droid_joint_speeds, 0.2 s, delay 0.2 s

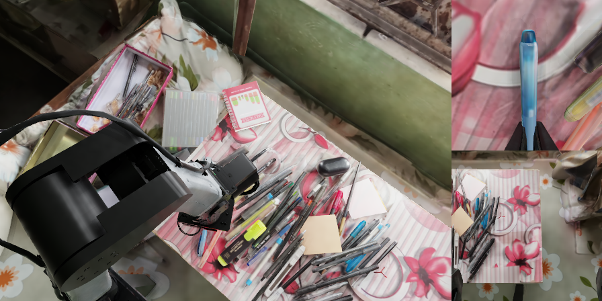R joints -13 78 99 -85 -6 -12, 274 -276 418, 45 0 -89, 0 -100 0, 98. L joints -13 111 37 -18 0 -41, 225 179 18, -3 1 -100, 47 -88 -2, 9. Camera 161 77 774, 26 21 -94, 62 -78 0

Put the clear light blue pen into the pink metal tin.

[0.00, 0.00, 0.00, 0.00, 0.00, 0.00, 0.00, 0.23, -0.93, -0.31, -0.21, 0.02, 0.28, 0.95]
